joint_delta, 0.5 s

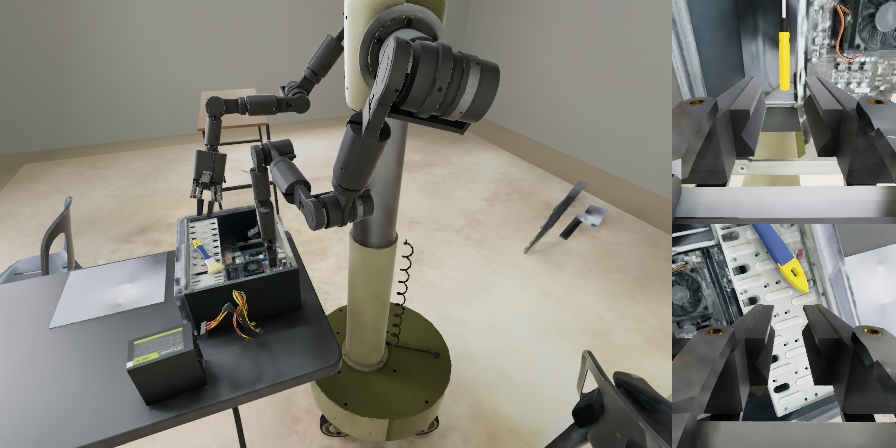R joints -51 93 73 -54 26 76 -78, 609 -88 257, 19 36 -91, 98 0 20, 19. L joints -103 -111 153 -72 -2 97 -82, 380 65 179, 0 0 -100, 30 -95 0, 26. Torso joints 386. Base. Camera 204 899 876, -2 -82 -56, -100 3 0

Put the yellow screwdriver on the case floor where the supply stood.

R500500500500500500500501 L493497501457495549496501 B500500500
